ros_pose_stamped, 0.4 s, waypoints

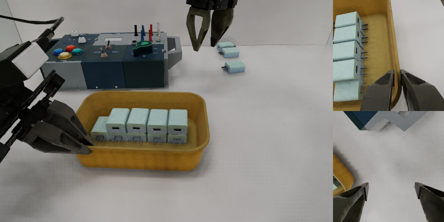R 405 -90 125, -7 13 -99, 77 -63 -14, 67. L 143 124 59, -2 -72 -69, -98 15 -13, 6. Camera -101 -9 310, 80 2 -60, 1 -100 -2
right_pose: {position: {x: 0.4054, y: -0.0896, z: 0.1247}, orientation: {x: -0.902, y: -0.425, z: 0.006, w: 0.073}}
right_gripper: {position: 0.0668}
left_pose: {position: {x: 0.1435, y: 0.1240, z: 0.0588}, orientation: {x: 0.578, y: -0.715, z: 0.298, w: 0.256}}
left_gripper: {position: 0.0065}

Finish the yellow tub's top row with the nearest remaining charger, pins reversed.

right_pose: {position: {x: 0.4920, y: -0.1677, z: 0.1253}, orientation: {x: -0.970, y: -0.221, z: 0.104, w: 0.015}}
right_gripper: {position: 0.0682}
left_pose: {position: {x: 0.1432, y: 0.1242, z: 0.0587}, orientation: {x: 0.578, y: -0.715, z: 0.297, w: 0.257}}
left_gripper: {position: 0.0000}
